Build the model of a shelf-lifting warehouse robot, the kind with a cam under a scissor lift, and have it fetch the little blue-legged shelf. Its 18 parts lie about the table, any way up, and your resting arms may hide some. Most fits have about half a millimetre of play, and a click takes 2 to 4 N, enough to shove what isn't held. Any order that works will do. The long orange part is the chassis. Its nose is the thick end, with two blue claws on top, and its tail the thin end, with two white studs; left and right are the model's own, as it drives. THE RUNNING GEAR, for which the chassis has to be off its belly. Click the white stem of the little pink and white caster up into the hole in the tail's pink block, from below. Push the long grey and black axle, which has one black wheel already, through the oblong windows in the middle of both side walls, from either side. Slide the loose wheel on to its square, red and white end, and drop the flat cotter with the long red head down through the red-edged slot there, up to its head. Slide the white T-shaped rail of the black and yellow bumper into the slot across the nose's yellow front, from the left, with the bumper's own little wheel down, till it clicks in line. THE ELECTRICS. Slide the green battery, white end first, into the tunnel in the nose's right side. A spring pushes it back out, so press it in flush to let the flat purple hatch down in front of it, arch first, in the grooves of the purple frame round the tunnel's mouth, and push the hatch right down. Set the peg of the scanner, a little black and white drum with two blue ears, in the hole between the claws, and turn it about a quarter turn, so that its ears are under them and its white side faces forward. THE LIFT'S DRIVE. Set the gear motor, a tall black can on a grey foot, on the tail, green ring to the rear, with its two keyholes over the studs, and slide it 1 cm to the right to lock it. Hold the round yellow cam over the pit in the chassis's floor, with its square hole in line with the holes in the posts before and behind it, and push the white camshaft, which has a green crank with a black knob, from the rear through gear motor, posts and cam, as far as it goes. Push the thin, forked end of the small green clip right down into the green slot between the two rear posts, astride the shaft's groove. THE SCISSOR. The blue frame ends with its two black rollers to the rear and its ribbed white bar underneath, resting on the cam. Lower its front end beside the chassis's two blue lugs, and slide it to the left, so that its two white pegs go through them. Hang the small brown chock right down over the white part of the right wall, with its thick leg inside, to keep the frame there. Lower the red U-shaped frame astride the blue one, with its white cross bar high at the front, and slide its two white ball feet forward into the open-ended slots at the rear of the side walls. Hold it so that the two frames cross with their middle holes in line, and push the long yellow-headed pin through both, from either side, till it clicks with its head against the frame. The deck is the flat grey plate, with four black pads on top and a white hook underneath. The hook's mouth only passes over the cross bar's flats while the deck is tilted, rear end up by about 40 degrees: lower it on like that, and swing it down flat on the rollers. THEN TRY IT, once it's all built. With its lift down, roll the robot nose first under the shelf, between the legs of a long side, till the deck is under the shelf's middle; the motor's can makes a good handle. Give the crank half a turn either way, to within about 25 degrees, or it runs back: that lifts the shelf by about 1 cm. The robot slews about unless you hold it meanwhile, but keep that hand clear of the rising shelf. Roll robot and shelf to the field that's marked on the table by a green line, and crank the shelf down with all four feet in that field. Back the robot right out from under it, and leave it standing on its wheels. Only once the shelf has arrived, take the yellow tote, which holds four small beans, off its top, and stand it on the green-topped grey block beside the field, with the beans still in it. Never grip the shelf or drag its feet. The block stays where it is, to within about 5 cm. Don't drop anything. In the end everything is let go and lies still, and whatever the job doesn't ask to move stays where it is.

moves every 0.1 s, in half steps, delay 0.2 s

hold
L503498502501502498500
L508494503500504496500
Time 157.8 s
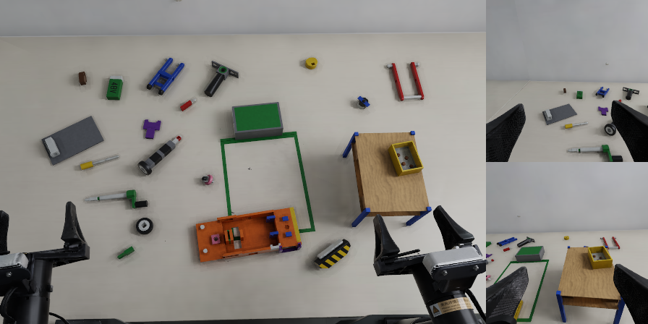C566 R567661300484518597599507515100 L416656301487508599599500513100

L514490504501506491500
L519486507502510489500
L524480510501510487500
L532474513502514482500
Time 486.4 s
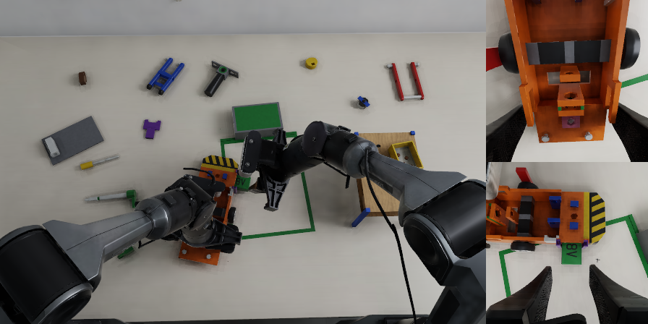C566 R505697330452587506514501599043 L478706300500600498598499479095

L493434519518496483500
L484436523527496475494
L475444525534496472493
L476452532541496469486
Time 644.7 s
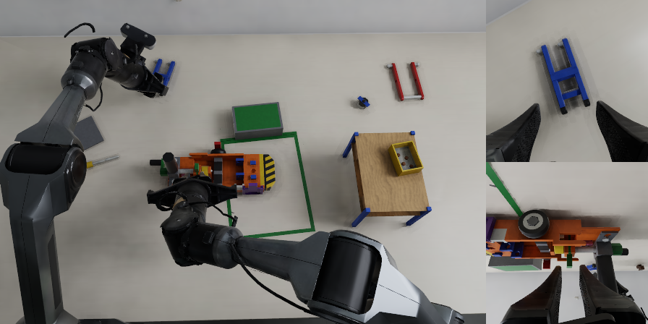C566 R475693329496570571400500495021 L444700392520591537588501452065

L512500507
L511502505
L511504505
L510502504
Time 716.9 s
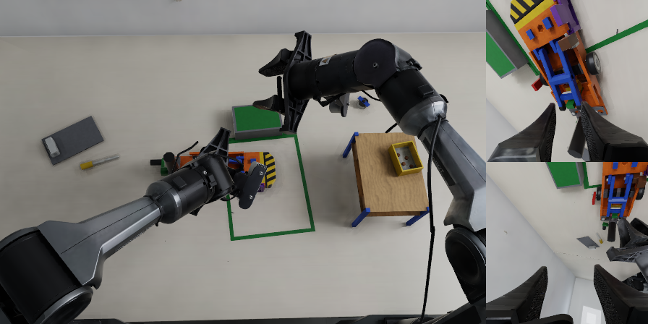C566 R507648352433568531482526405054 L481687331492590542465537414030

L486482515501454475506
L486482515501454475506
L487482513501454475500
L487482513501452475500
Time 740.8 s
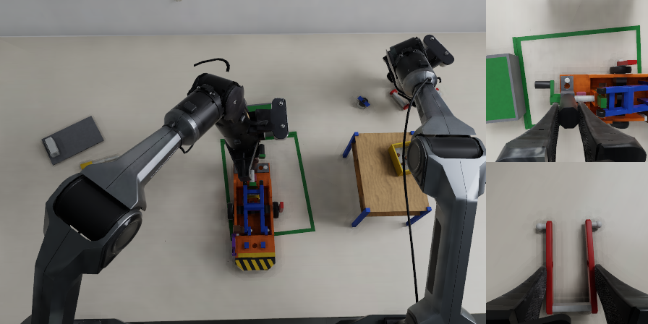C566 R602708390542588523550499413055 L504689339526596500504499400022

R513498513507500497516
R513498513505500496516
R513498513505500496514
R512488515507500497500
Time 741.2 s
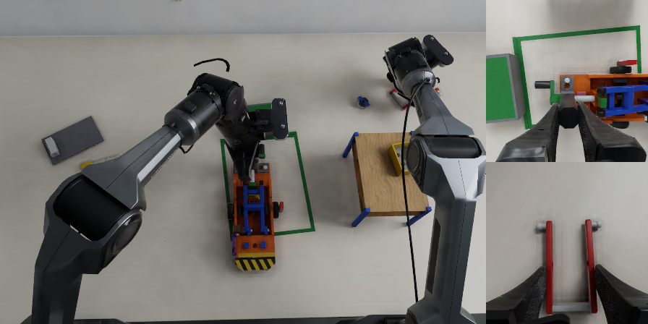C566 R602709391542588523549499413062 L504689339526596500504499400022

R512484515508500498500
R509486512506500499500
R504482509
R497480505
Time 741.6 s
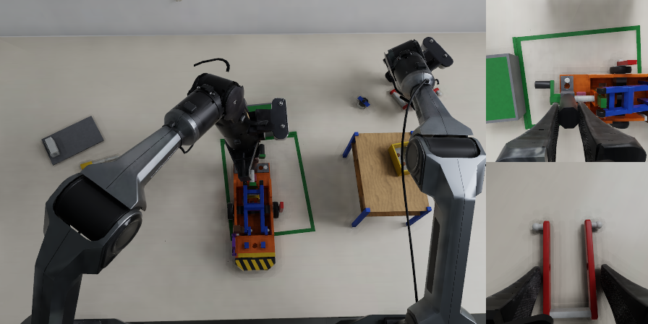C566 R603710391543587523549499413070 L504689339526596500504499400022

R485468493
R477454488
R471440482
R465436481
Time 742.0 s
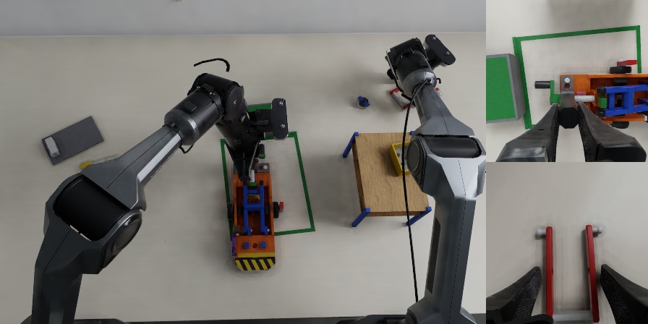C566 R604708392543587525549501413070 L504689339526596500504499400022

R471454482502504508500
R482472484505510515500
R483486485506516525500
R487490483507520530500
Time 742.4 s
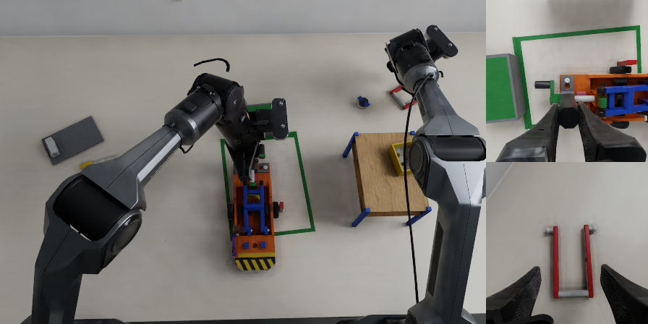C566 R600699390543587526548503413070 L504689339526596500504499400022

R487484483510524537500
R485480486514524539500
R484474492515526540492
R482470496517526541492
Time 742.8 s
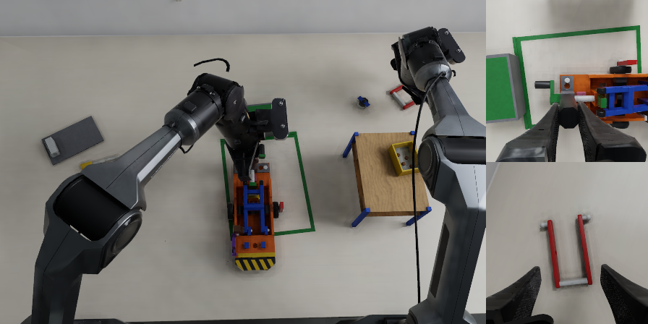C566 R599698388532591525537512408070 L504689339526596500504499400022

R480466497517526541488
R479464496517526541492
R479462499517526541490
R481458500517526541493
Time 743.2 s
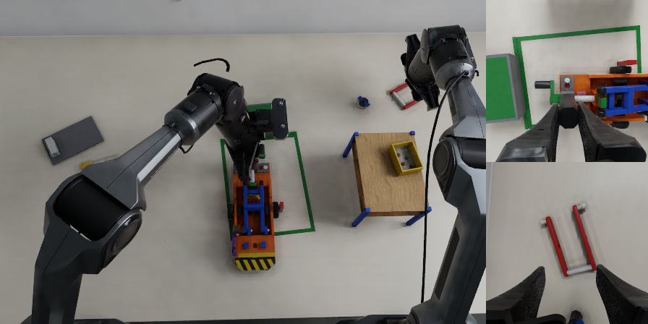C566 R598694387517594529519526405058 L504689339526596500504499400022

R483454501517526541490
R483452501519526542493
R483448504519526542491
R485446505520528540494
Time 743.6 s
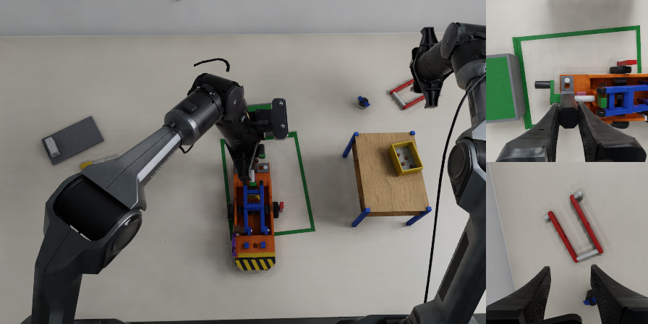C566 R596689387503593536498536407045 L504689339526596500504499400022

R485444505518528539491
R487442506518528539494
R487448506517526541491
R488454504516526543494
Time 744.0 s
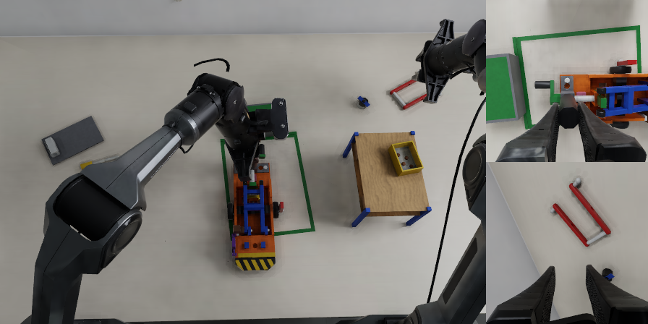C566 R595682388491589545475541412034 L504689339526596500504499400022

R489470503515524544494
R489482503512524545500
R490506501508524545500
R490522501506524544500
